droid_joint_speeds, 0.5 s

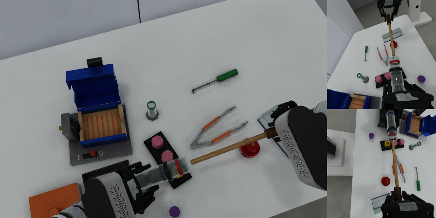R joints 53 57 -152 -127 -122 -63 173, 279 -207 162, 26 6 -96, 96 7 26, 18. L joints -1 -102 119 101 -58 -50 74, 281 50 87, 31 -63 -71, -94 -9 -33, 34. Camera 170 53 679, 38 -12 -92, -30 -95 0

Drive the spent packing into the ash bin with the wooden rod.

[0.25, 0.52, -0.04, 0.16, -0.12, -0.28, 0.32, 0.91, 0.00, 0.00, 0.00, 0.00, 0.00, 0.00, 0.00, 0.68]
